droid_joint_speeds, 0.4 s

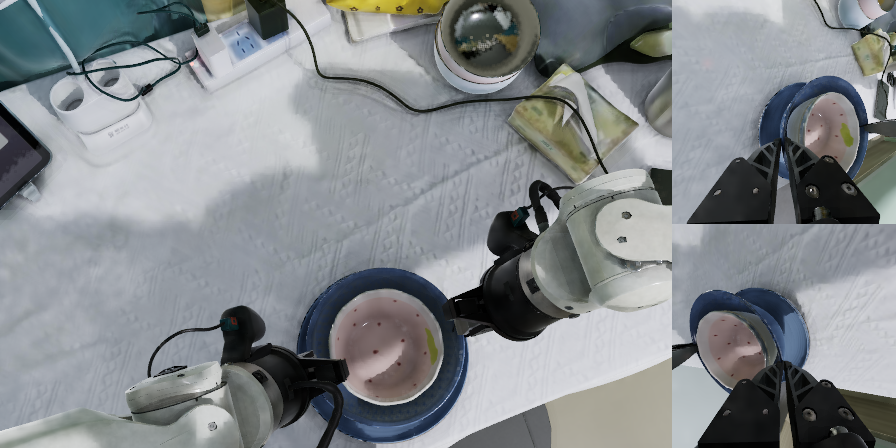R joints -36 -6 6 -137 151 26 -48, 201 -136 113, -3 44 -90, -17 -89 -43, 3. L joints -11 -41 43 -139 -146 -3 39, 228 33 111, 14 -43 -89, -16 -90 41, 4. Camera 169 25 965, 22 -9 -97, -36 -93 0

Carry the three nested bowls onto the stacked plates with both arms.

[-0.01, -0.02, -0.01, 0.02, -0.02, 0.00, 0.01, 0.79, 0.02, -0.02, 0.01, 0.01, 0.02, -0.02, -0.01, 0.79]
